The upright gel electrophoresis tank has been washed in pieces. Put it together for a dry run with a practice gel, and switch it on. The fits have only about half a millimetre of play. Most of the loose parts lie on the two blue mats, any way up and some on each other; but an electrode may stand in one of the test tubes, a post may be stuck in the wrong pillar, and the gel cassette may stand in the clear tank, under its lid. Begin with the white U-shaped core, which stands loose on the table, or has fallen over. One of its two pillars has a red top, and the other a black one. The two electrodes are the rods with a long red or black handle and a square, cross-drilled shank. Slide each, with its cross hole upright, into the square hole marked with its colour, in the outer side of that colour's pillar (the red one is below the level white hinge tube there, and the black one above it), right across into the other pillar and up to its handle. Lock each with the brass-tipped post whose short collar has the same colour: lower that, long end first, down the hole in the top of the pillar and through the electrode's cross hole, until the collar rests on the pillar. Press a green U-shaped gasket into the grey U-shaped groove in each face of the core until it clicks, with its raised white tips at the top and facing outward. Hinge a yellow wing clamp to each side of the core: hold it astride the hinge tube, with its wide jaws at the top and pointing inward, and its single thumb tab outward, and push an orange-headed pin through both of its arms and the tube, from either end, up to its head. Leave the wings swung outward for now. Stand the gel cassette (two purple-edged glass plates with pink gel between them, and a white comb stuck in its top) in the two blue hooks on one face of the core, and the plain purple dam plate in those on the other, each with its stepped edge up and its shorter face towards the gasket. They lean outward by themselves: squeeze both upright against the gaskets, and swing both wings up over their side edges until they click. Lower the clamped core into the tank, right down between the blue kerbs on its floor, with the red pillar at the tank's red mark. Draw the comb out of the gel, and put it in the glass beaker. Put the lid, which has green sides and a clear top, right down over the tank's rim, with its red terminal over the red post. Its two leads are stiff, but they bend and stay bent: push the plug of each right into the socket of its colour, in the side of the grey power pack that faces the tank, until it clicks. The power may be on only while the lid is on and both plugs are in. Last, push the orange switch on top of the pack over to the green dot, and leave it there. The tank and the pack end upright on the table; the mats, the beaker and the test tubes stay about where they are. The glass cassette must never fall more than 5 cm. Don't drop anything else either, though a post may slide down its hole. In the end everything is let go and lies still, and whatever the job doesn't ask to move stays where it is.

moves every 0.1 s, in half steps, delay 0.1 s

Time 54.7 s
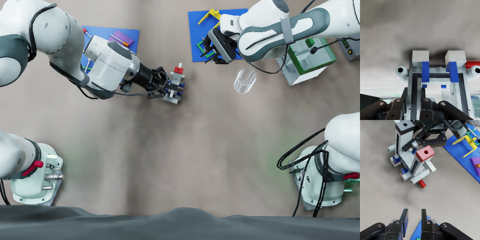C572 R528758395445584494443468576023e640634349 L498769364578559478527501596021e403631336

L502486501500498486490
L504488500502498489490
L506492502503498492490
L506498502503498492490
L506500502502498494490
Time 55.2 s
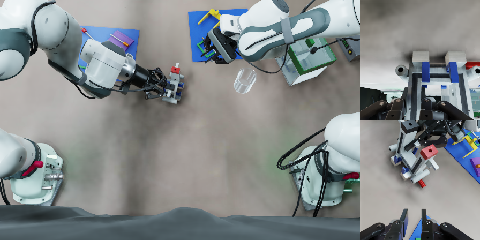C572 R528757395446584494443468575023e640634349 L497770364582553477526501597021e403632339

L506500502503500495490
L506500502
L506500502
L506500502
L506500502
L506500502
L506500502
L506500502
L506500502
L506500502
L506500502
L506500502
L506500502
L506500502503500495516
L506500502503500495516
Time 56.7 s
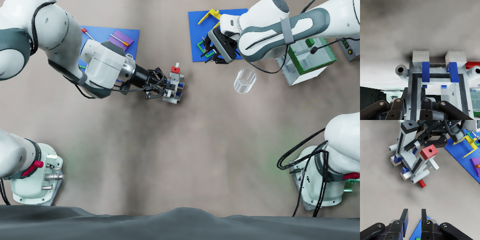C572 R528757395446584494443468575023e640634349 L497770364582552477526501597021e403633340

L506500502503500495516
L506498502503500495510
L509486508503498495500
L507486507
L507486507
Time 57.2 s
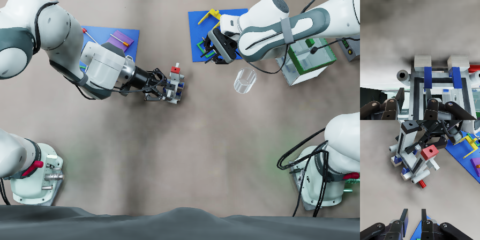C572 R528758394445584494443468575023e640634349 L497772363583551477526501596037e403633341

L508486505
L507486504
L506486502
L502488501
L498490499
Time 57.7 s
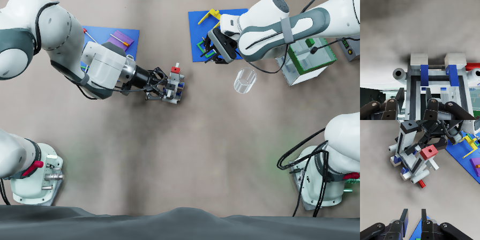C572 R528758395445583494443468575023e640635349 L498771364583551478526500597037e404633340

L497490498
L497492498
L497492498
L495496497
L494498494
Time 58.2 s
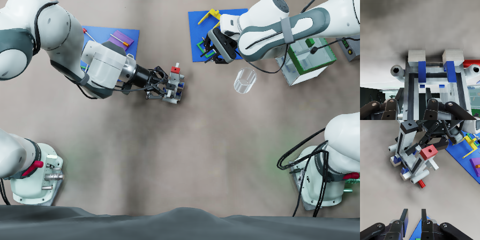C572 R528758395445583494443468575023e640635349 L499770365583551479526499597037e403633340

L494500494
L494500494
L498500496
hold
hold
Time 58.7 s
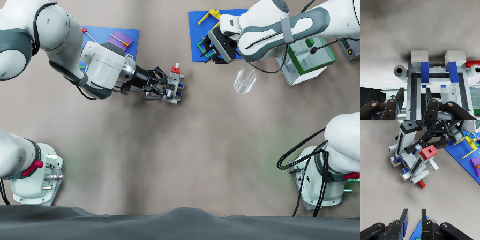C572 R528758395445583494443468575023e640635349 L498770364583551478526499597037e403632339

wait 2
R504492493487504499500 L476484508
R508482488474510500500 L450468515
R508478488472510499500 L445466515
R510470488469516497500 L438448519503506499500
R513466484467520495500 L434438521507510500500
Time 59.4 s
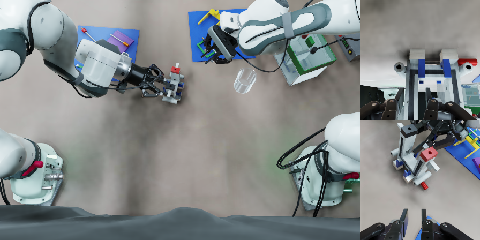C572 R529757394446583488444475579023e641634349 L494767366584551480523499597037e400630337

R513464480468520494500 L437434524507512500500
R517458478470528490500 L440440526518520502500
R522454474471536486500 L443448525528530501500
R527452472477544480500 L448464526537536502500
R536454471484550477500 L448476528539538502500
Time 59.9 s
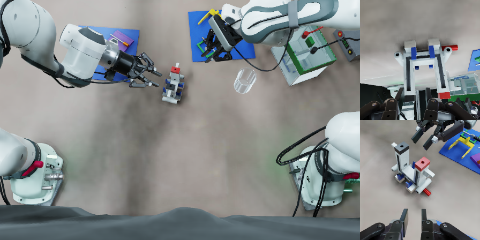C572 R528750391443580479456492590023e643633347 L485756372583552478531490594037e393624331

R538472475494538477500 L449490531542540501500
R543494478500524478500 L448500533545542500500
R542510487503514481500 L447504537545544500500
R536514492501510487500 L448506540545544500500
R529510495499508490500 L452506545543544499500
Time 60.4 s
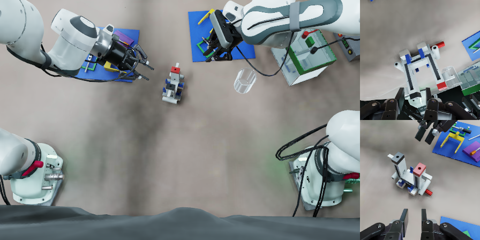C572 R529744388445582484470499595023e640626337 L476753376577558475551468580037e389621328

R525508497501508491500 L452504548544544498500
R521506497501506491500 L454504549543546499500
R514504497502504494500 L453506551543546499500
R507502497503502495500 L453504551543546499500
L453504551543548499500
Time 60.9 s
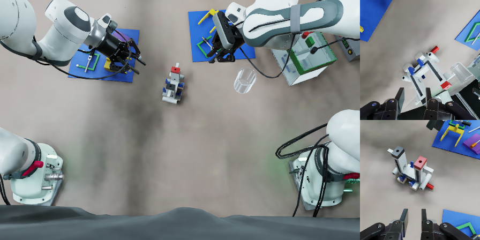C572 R532746388448584485473501596023e640625335 L468753383571565472567450556037e387621328

L453506551540548500500
L452506552540548500500
R498498503 L452506552540548500500
L449506553540550500500
L450508551539550502500
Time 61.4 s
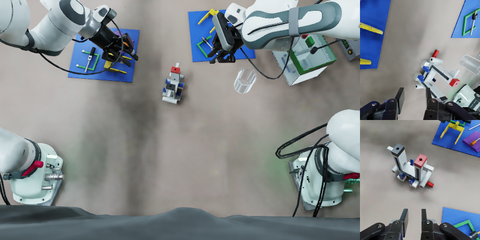C572 R533746388449585486474500597023e638624333 L460753389564571471576440524037e386621329

L449508553539550502500
R497500501 L451508554538550501500
R496500500 L450508556537550502500
R496500500 L448508555537552502500
R496500500 L448510555537552502500
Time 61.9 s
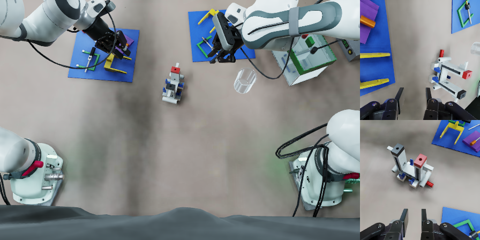C572 R533746388449585486474500597023e638624333 L453753396557577472578439489037e384621330

R496500500 L450510556536552504500
R496500500 L449512557536552504500
R496500500 L448512559534554506500
R496498500 L446512561534554506500
L446514561534554506500
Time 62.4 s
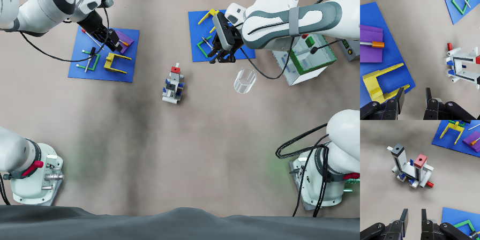C572 R533746388449585486474500597023e638624333 L445752402549583474571445456037e383621330

L448516562533554505500
L447516563532554506500
L446518565533556507500
L447518568532556509500
L448520569532556509500
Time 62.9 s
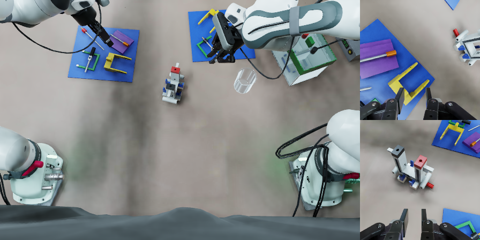C572 R533746388448584486474500597023e639624334 L436752408540589476554456428037e382621331

L448522569530556510500
L447522571530556510500
L447524571527556510500
L446524572527556510500
L446524572527558510500
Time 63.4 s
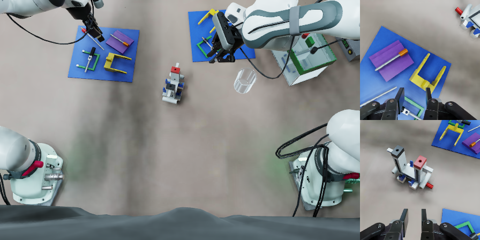C572 R532746388448584486474500596023e639624334 L428751415530593481530471409037e381622331

L448524573526558512500
L448524573526558512500
L448522573525558514500
L448522573525560514500
L446522572522560514500
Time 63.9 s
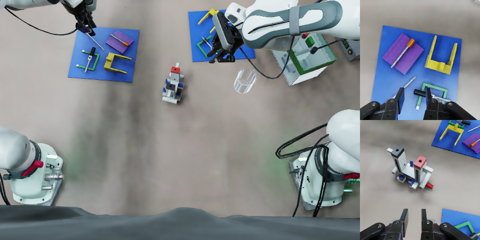C572 R532746388448584486474500596023e639624334 L420752422521597486501486401037e381622333

L448524573522560514500
L448526573522560514500
L448532573521560516500
L449536572518560516500
L453544569518560516500
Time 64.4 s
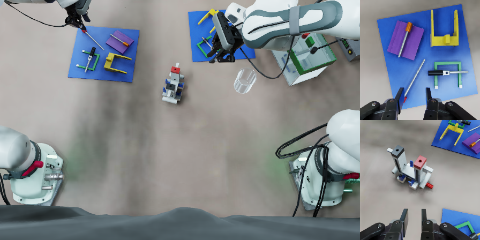C572 R532746388448584486474500596023e639624334 L412753429511599493469496405037e380623335

L457550567517560518500
L458560565517560518500
L463566562515556517500
L471560555510546514500
L476556549508534510500
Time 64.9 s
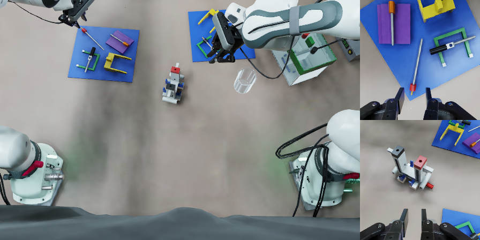C572 R532746388448584486474500596023e639624334 L405759435501600499442500419037e381625339

L480550546506524509500
L481546545506520506500
L482542543506518506500
L482540543504516505500
L484538542504516505500
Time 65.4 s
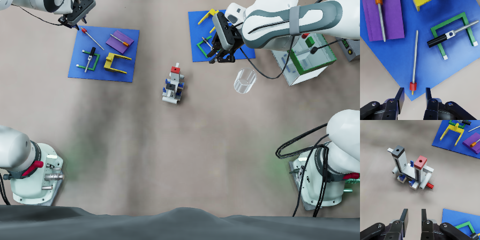C572 R532746388448584486474500596023e639624334 L403765436499600501435500424037e381628343

L484538542506514506500
L484538542506514506500
L487534539504514505500
L488530537504514505500
L491524537504514505500
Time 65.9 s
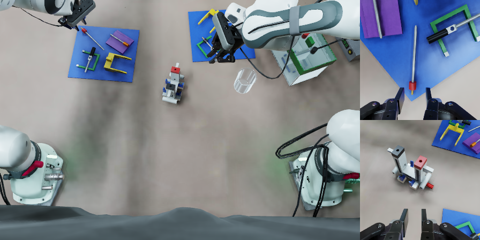C572 R532746388448584486474500596023e639624334 L402768437499600501434500425037e381629345

L491522537504512505500
L492520535504512505500
L493520533504512505500
L495520530502510504500
L499518521502506501500
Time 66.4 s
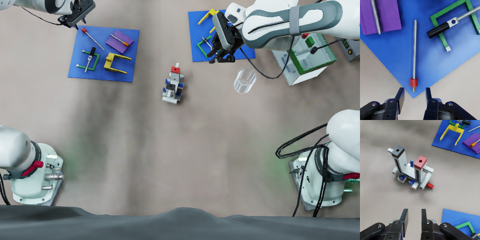C572 R532746388448584486474500596023e639624334 L401769440497600502431499427037e381630347

L502510511
L503502502
L504494498
L502490494
L500492493
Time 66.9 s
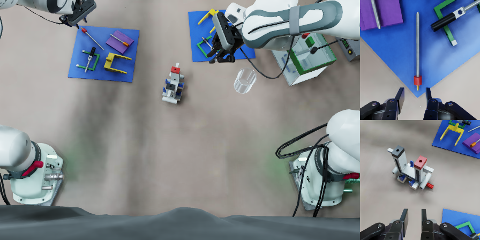C572 R532746388448584486474500596023e639624334 L401771443497600503430500429037e381633350

L498492492
L497492493
L497492493
L498494492
L498496492
L499498490
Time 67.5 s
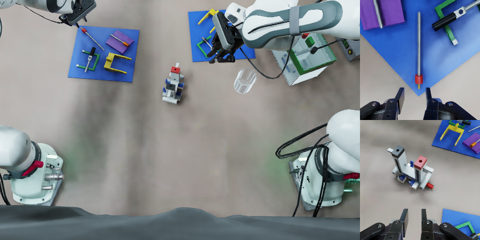C572 R532746388448584486474500596023e639624334 L401771443497600504430500429037e381633349

L499500490
L498500492
L499500494
hold
hold
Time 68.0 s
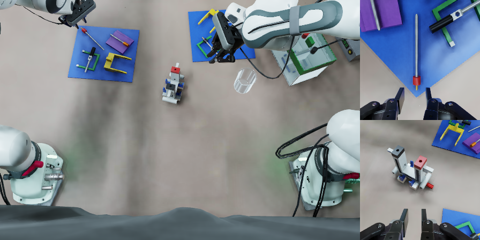C572 R532746388448584486474500596023e639624334 L401770442497600503430500429037e381632349

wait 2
L502520501
L500534500
L502546501
L501552506
L502552511501498498500
L503548514
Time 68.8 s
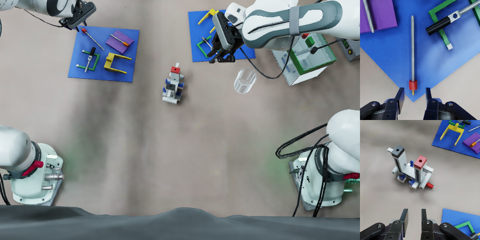C572 R533746388448584486474500596023e639624334 L400774440496600502430499429037e381633350

L502544516
L504540517
L504536519
L506532520
L506530520
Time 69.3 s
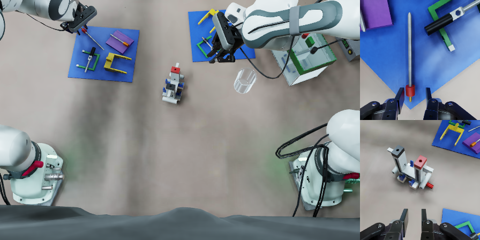C572 R533746388448584486474500596023e639624334 L400779439497600501430499429037e381635352

L506528520
L506524520
L505522522
L505520522
L505518522
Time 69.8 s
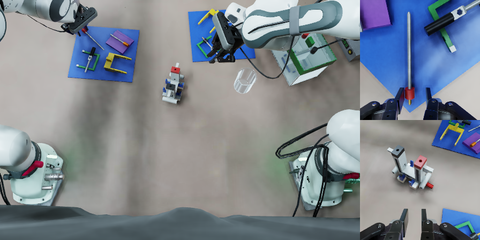C572 R533746388448584486474500596023e639624334 L400780439497600501430499429037e382636353

L504518519
L505514515
L503508509
L501502506
hold
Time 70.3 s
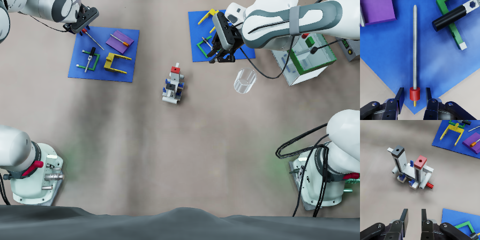C572 R533746388448584486474500596023e639624334 L401783442497600502430500428037e382638355

L498496496
L498496496
L499496494
L499496494
L499496494
L499496494
L499496494
L499496494
L499496494
L499496494
L499496494
L499496494
L499496494
L499496494
L498498496
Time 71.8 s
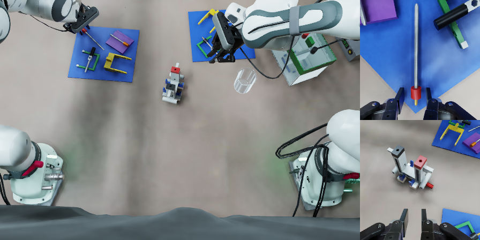C572 R533746388448584486474500596023e639624334 L401783442497600503430500428037e382638355

hold
hold
hold
hold
L499502502500500500463
L501500503500500500463
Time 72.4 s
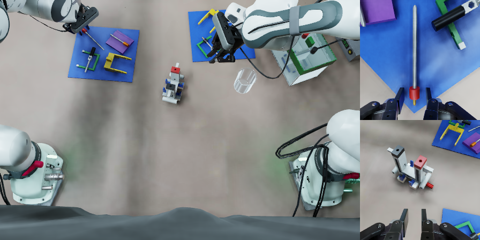C572 R533746388448584486474500596023e639624334 L401782442497600502430500428037e382638355

L502500501500500500463
L502500501500500500480
L502500501500500500484
L502500501500500500484
L502500501500500500484
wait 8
L499466502
L499430502
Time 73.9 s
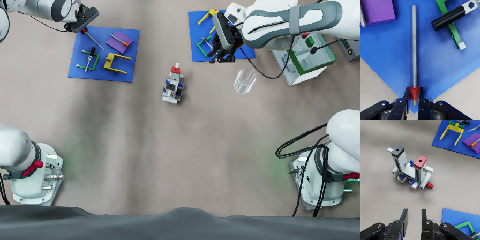C572 R533746388448584486474500596023e639624334 L401782442497600502430500428016e382637354

L514414493495486497490
L529410485492470495490
L542428475488458492490
L553452473485452490490
L560468470484448487490
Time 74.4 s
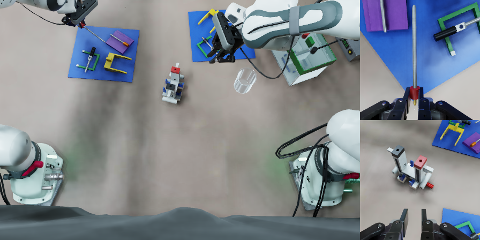C572 R533746388448585486474500596023e639624334 L403769439497600498441496419016e381632348

L563478472482448488490
L565478473482448488490
L567474474482448488490
L568470475482448488490
L568468475480446490490
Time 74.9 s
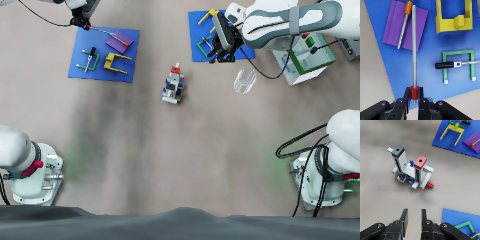C572 R533746388448585486474500596023e639624334 L411764433502599487470488405016e382630346

L570468476480448490490
L570468476479448489490
L571468475478448490490
L571468475478448490490
L573468476477448492490
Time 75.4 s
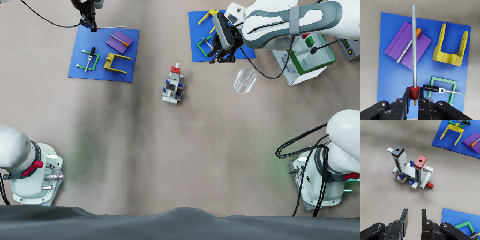C572 R533746388448585486474500596023e639624334 L421758427510597476502476403016e383630345

L576466475475450491490
L576466475475450491490
L575466477475450491490
L575466477474450493490
L575466477471450493490
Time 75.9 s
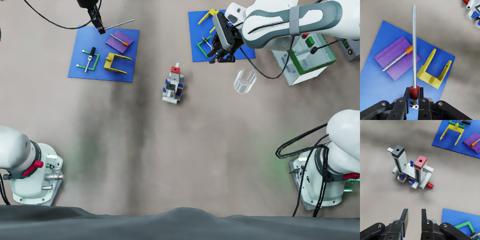C572 R533746388448585486474500596023e639624334 L430753421519592466531461413016e384630345

L576464475471452493490
L576464478471452493490
L578466479470454495490
L578466479467454495490
L579466477467454495490
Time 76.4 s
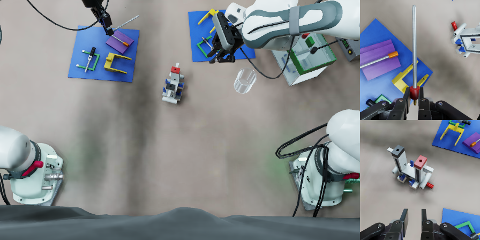C572 R533746388448585486474500596023e639624334 L440746415529585456555448435016e385630345

L580466480466456494490
L580468480464456496490
L581468481464458496490
L583470482462458497490
L583470482462458497490
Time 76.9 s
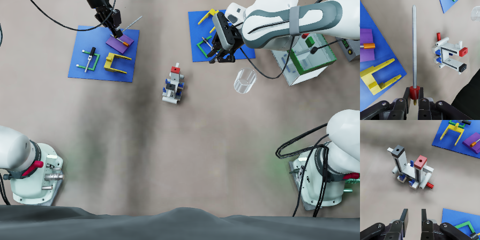C572 R533746388448585486474500596023e639624334 L450740408539576448571439465016e385630344

L584472485459460497490
L584472485459460497490
L584472488456462498490
L584472488456464498490
L585472486455466500490
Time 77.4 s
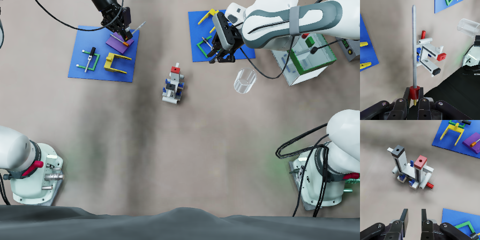C572 R533746388448585486474500596023e639624334 L460733401550563440578438499016e386630345

L585472486455466500490
L587470487453468498490
L585470486452470500490
L584468488452470500490
L586468489451472502490
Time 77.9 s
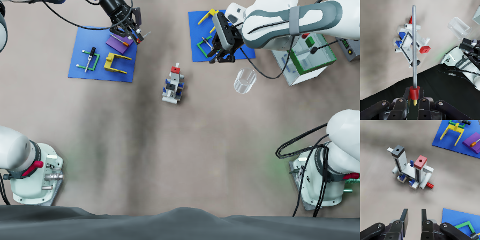C572 R533746388448585486474500596023e639624334 L471727394558548434579447531016e387632347

L586466489450474501490
L587466487450476501490
L587466487448478500490
L587468487447478501490
L586468489447480501490
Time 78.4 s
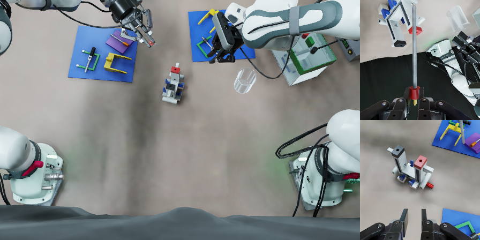C572 R533746388448585486474500596023e639624334 L483720387564530429576466555016e389634348

L586468489447482501490
L582468491448486502490
L577470495452488500490
L565476502462488499490
L558492509469490497490
